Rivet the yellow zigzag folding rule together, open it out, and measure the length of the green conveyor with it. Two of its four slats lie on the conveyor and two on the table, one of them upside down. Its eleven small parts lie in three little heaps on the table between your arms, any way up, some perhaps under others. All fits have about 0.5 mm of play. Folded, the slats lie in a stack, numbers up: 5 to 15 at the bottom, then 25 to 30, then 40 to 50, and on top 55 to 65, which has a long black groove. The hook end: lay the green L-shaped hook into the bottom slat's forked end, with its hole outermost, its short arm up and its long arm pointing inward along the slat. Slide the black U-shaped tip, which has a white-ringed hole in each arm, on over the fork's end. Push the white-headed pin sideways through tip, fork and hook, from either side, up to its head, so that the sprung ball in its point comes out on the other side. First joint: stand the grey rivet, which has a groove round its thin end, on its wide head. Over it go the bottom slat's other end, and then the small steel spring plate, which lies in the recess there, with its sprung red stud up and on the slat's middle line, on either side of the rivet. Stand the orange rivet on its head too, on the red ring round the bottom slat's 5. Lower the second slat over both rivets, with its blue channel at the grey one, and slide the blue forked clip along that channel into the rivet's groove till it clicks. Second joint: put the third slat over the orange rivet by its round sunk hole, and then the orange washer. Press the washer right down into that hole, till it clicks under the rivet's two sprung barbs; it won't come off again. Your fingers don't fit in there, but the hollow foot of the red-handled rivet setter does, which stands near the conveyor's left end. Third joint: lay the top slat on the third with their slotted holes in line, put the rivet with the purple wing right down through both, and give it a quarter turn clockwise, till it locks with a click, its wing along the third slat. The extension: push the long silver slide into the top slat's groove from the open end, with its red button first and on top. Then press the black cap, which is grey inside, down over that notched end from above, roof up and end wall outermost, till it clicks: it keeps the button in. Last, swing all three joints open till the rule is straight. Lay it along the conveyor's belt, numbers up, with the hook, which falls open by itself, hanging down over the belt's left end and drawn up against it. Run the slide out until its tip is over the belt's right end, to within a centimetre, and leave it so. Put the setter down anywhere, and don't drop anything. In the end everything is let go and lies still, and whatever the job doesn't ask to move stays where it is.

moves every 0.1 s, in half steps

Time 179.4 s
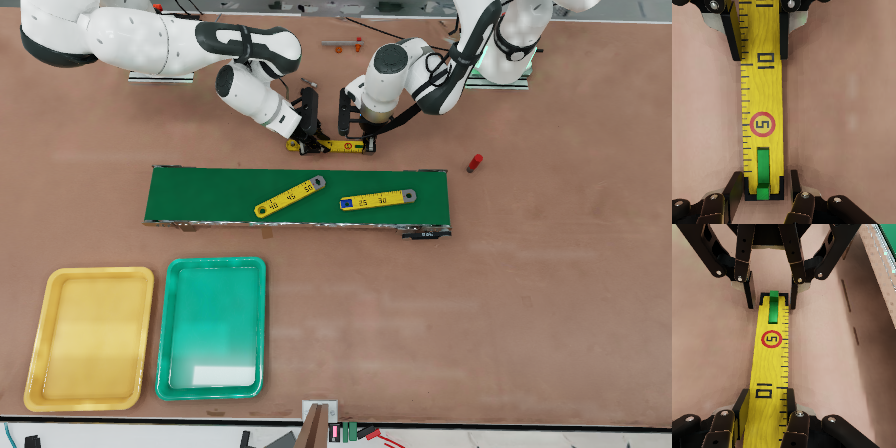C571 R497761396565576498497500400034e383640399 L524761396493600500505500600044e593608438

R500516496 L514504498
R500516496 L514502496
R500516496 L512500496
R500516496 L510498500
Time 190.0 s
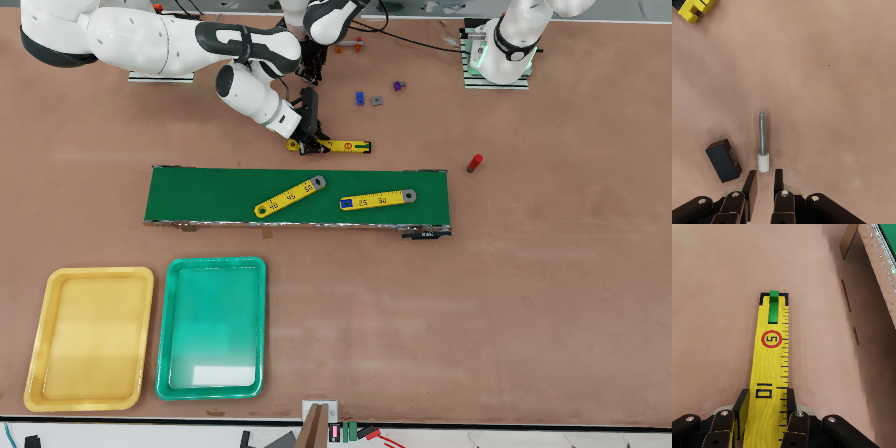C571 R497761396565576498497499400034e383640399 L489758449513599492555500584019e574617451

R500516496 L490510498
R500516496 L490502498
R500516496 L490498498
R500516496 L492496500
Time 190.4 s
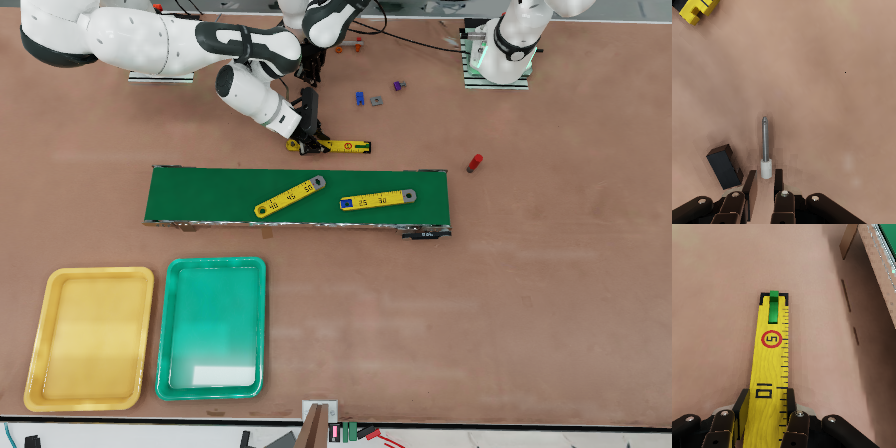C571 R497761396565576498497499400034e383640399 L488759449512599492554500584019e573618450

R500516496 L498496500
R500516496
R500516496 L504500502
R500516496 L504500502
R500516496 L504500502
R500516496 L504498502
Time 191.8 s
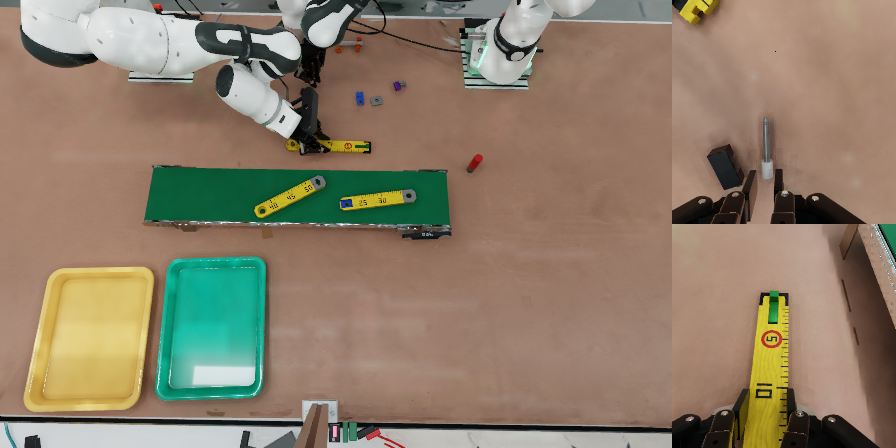C571 R497761396565576498497499400034e383640399 L488759449513599491554500584019e573618450

R500516496 L502518500
R500516496 L500514498
R500516496 L498512498
R500516496 L496508498
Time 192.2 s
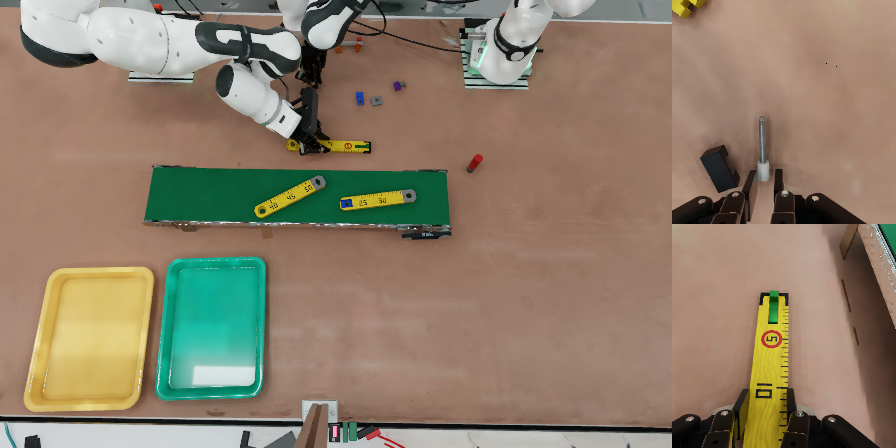C571 R497761396565576498497499400034e383640399 L489761449514599491554500584019e572619450

R500516496 L494508498
R500516496 L494506498
R500516496 L494506498
R500516496 L494506498
R500516496 L494506498
R500516496 L494506498
R500516496 L496506498
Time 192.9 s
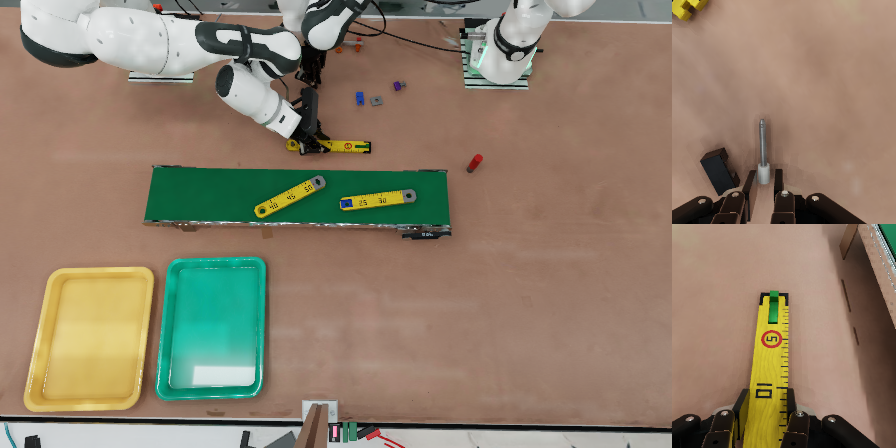C571 R497761396565576498497499400034e383640399 L488761449513599492554500584019e572619450

R500516496 L498504496
R500516496
R500516496
R500516496
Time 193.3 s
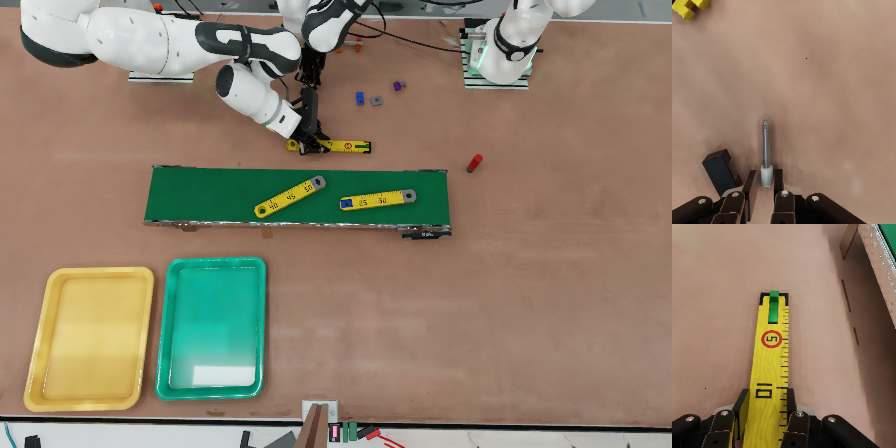C571 R497761396565576498497499400034e383640399 L488762449513599492554500584019e572620450

R500516496
R500516496
R500516496
R500516496
R500516496
R500516496 L502498500500500500481
R500516496 L502498500500500500481
R500516496 L500498500500500500482
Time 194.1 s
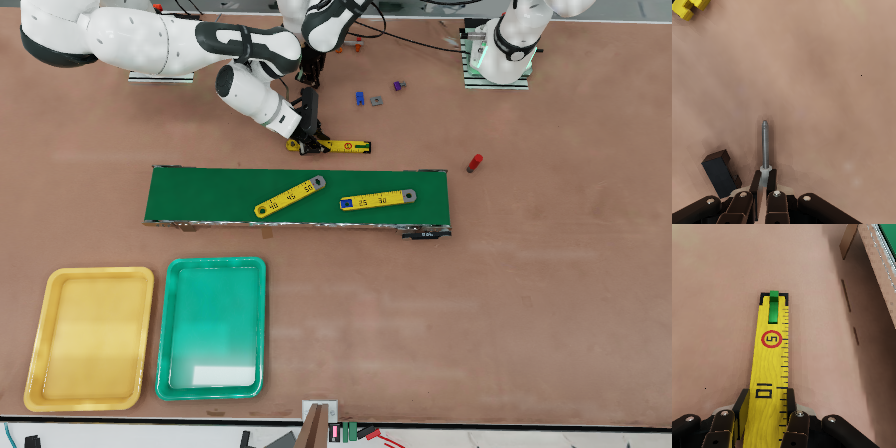C571 R497761396565576498497499400034e383640399 L488762449513599492554500584009e572620450

R500516496 L502498500500500500491
R500516496 L500498500500500500491
R500516496 L502498500500500500491
R500516496
R500516496
R500516496
R500516496
R500516496
R500516496
R500516496
R500516496
R500516496
R500516496
R500516496
R500516496
R500516496 L502480500
R500516496 L502460500500498500491
R500516496 L518446496500482502491
R500516496 L538436493500468504491
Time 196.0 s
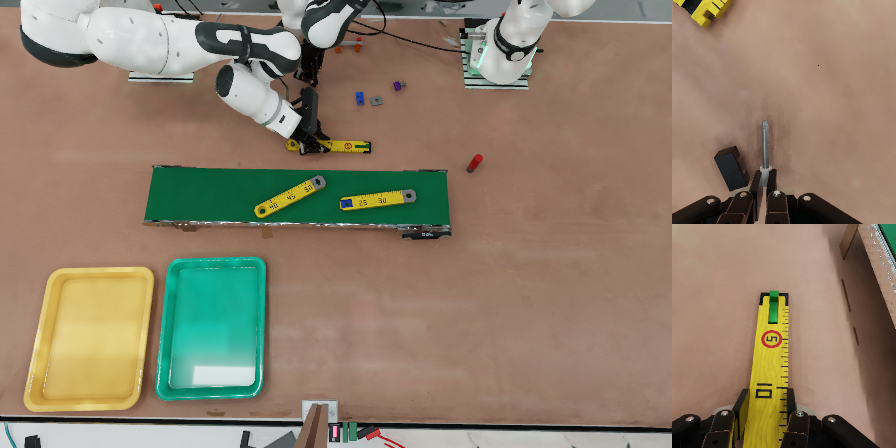C571 R497761396565576498497499400034e383640399 L487758448511599491551502586009e574618451

R500516496 L570448497500454504491
R500516496 L598464498502448504491
R500516496 L612480502502444504491
R500516496 L618490506502442506491
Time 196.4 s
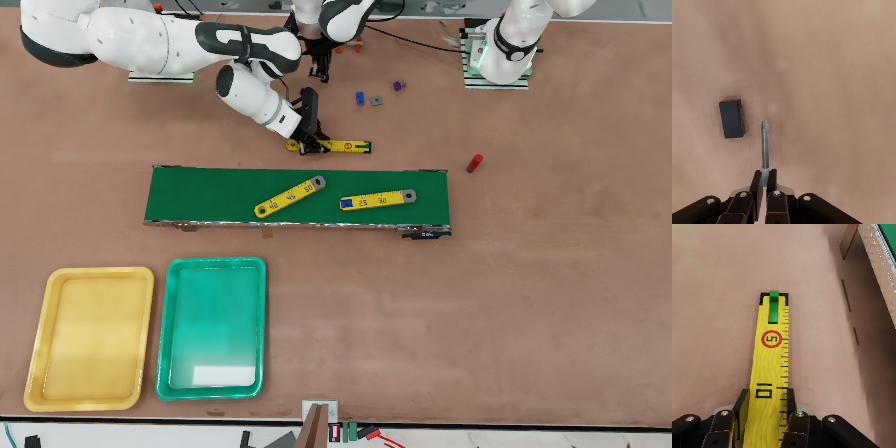C571 R497761396565576498497499400034e383640399 L497753447511599492529504596009e581610453

R500516496 L618494506502442506491
R500516496 L614494506502442506491
R500516496 L610492504502442506491
R500516496 L606490502502442508491
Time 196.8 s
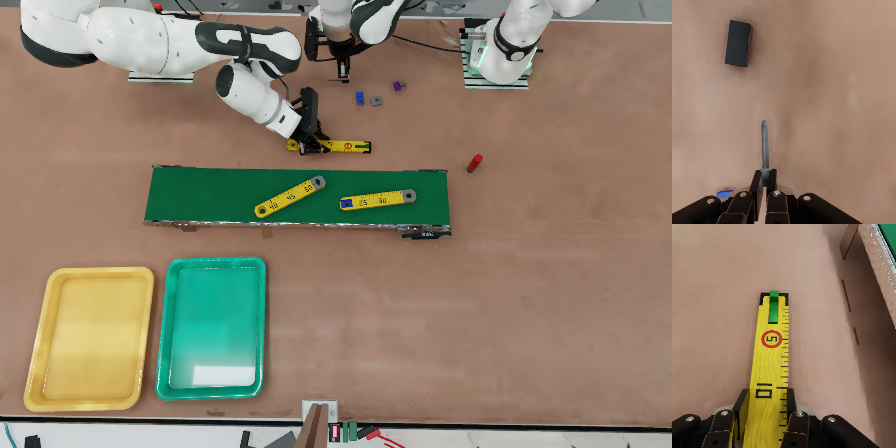C571 R497761396565576498497499400034e383640399 L512754447510599495500505600009e590604455

R500516496 L598490500502442508491
R500516496 L590488496502442508491
R500516496 L580488491502442506491
R500516496 L570488487502442506491
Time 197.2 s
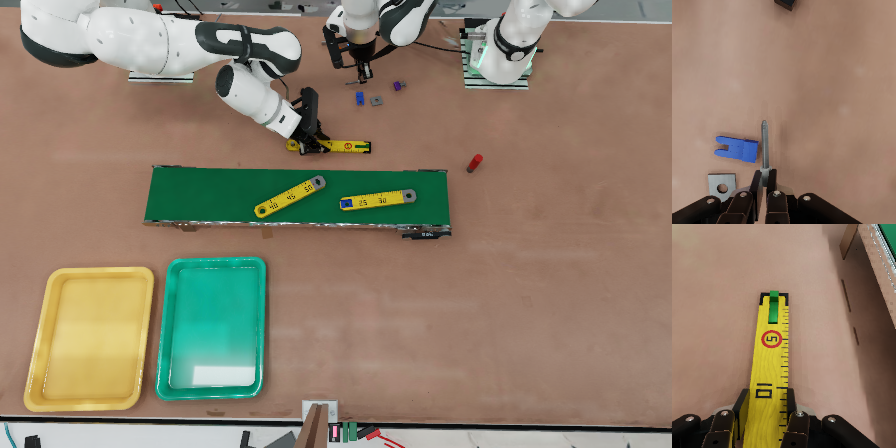C571 R497761396565576498497499400034e383640399 L524753446509600498472505596009e597600457

R500516496 L558490483502442506491
R500516496 L548490479502442506491
R500516496 L538492475502442506491
R500516496 L528492473502442504491
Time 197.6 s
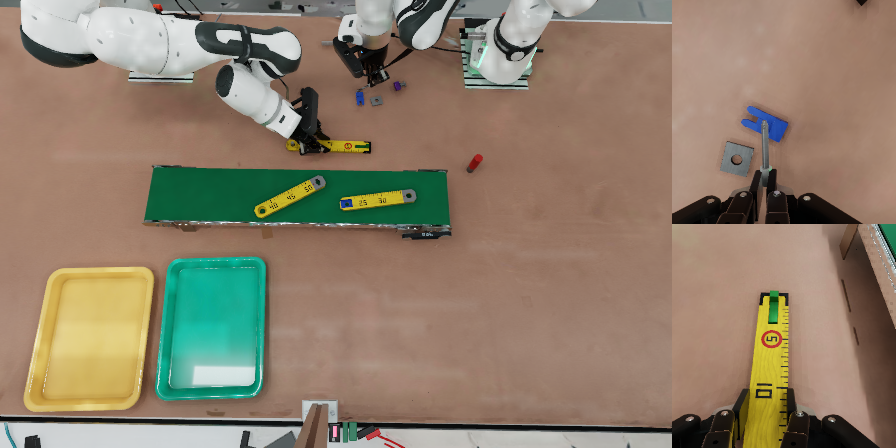C571 R497761396565576498497499400034e383640399 L530753443507600500446504584009e602599458

R500516496 L517492470504442504491
R500516496 L507492466504440504491
R500516496 L497492462504440504491
R500516496 L489494458504440504491
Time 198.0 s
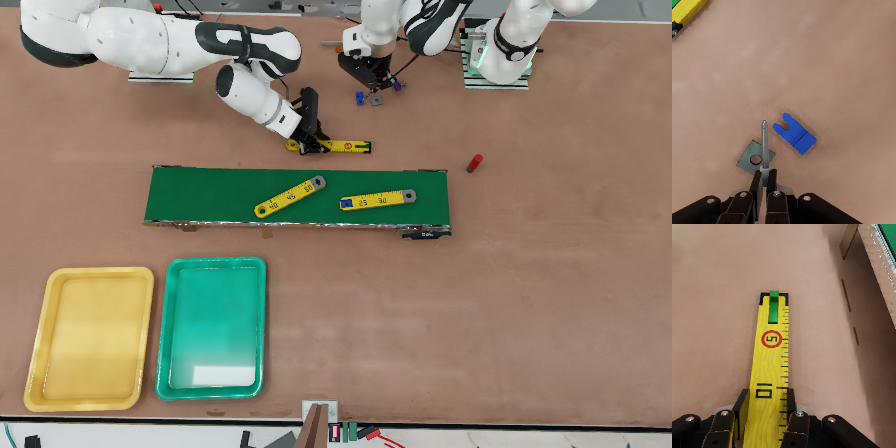C571 R497761396565576498497499400034e383640399 L532753438505600502424502565009e603598457

R500516496 L481494456504442502491
R500516496 L471494455504442502491
R500516496 L465498455506442502491
R500516496 L465504455508442500491
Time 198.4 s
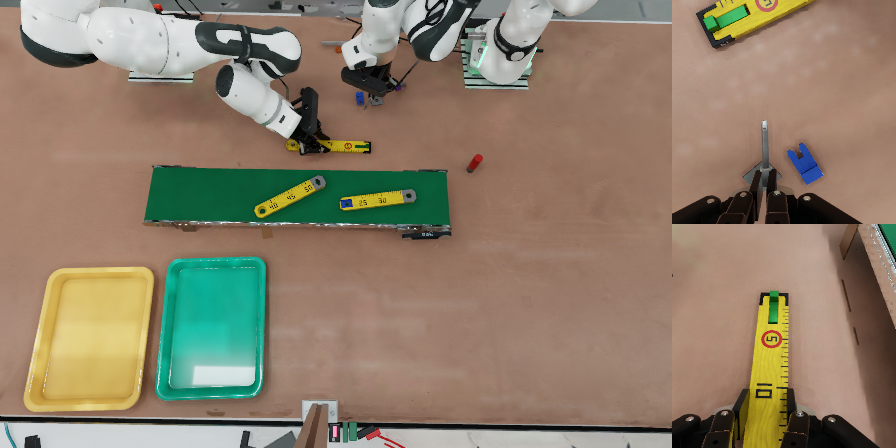C571 R497761396565576498497499400034e383640399 L530751431502600503409500541009e603598456

R500516496 L469516457508442498491
R500516496 L471526457510442496491
R500516496 L481544460510450496491
R500516496 L487554464510460496491
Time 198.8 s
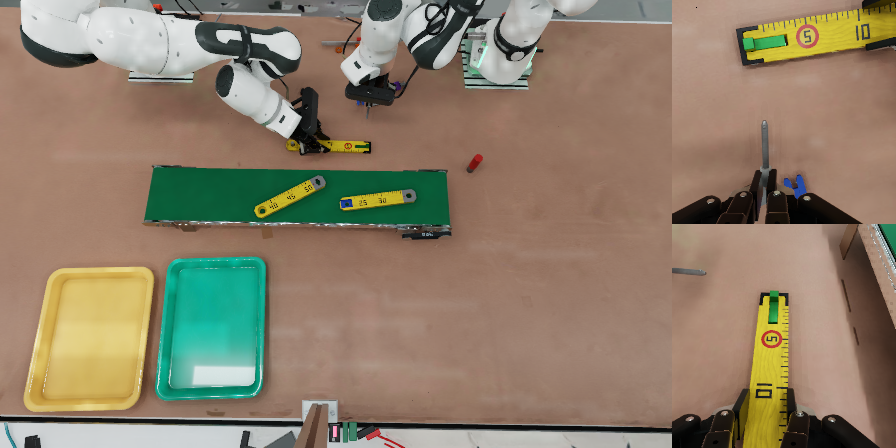C571 R497761396565576498497499400034e383640399 L528752425501600505401500516009e601600453

R500516496 L491558470508470498491
R500516496 L490548478506478498491
R500516496 L488538478506486500491
R500516496 L484530478506490500491
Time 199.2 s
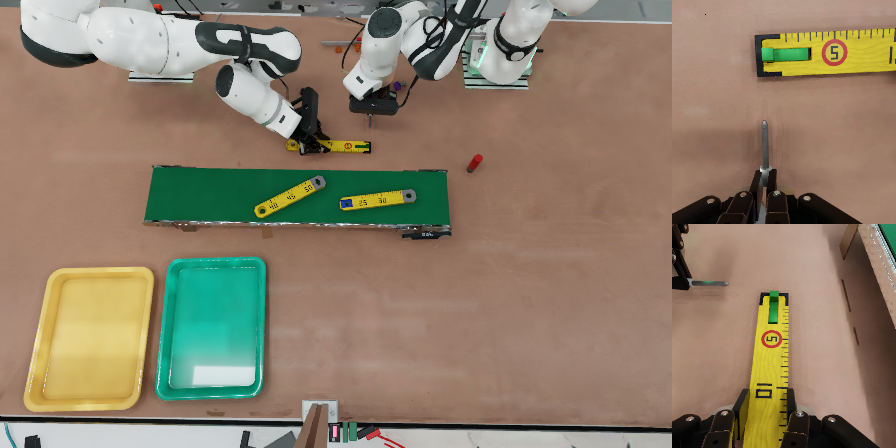C571 R497761396565576498497499400034e383640399 L529757421501600507400501507009e597602450

R500516496 L484524476506492500491
R500516496 L484524474504494500491
R500516496 L486524476504496500491
R500516496 L486524478
